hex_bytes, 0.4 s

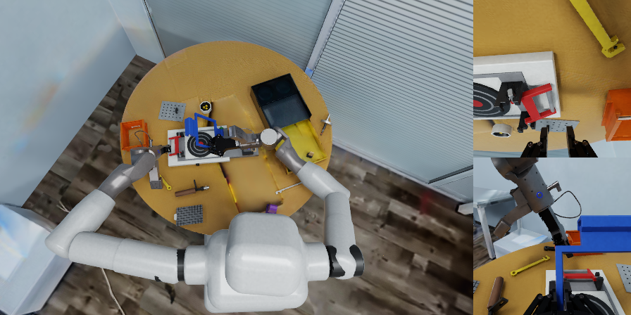R -124 1066 395, -98 17 -8, -8 -2 100, 10. L -315 1135 421, 2 87 50, -100 3 -3, 24. Camera 1227, 0 95 31, 100 0 0

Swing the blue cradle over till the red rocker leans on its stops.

8367FD7A87FF9227FBFFF8937B28A87C97D774EA5D
